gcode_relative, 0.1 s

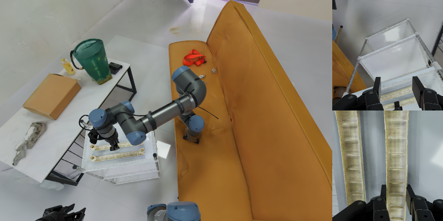R 413 -6 337, -5 7 -100, 48 -87 -8, 27. L 360 314 505, 3 -34 -94, 100 7 0, 45. Camera 36 181 1231, 18 -49 -85, -94 -34 0

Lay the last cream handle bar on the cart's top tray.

T1 G91 G1 X-0.1 Y-0.2 Z-2.6 A0.0 B0.0 C0.0 S5.2
T2 G91 G1 X0.0 Y0.0 Z0.0 A0.0 B0.0 C0.0 S44.3
